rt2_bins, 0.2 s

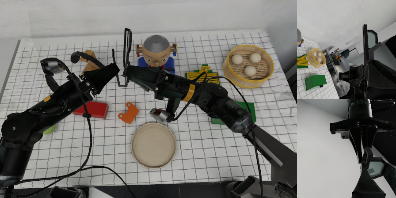R 252 47 483, 16 91 38, -44 -28 85, 31. L 262 87 487, 58 -81 4, -45 -28 85, 6. Camera 4 3 857, 44 1 -90, -3 -100 -3

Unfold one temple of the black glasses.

0 130 126 129 136 133 114 203 129 131 130 119 123 145 242
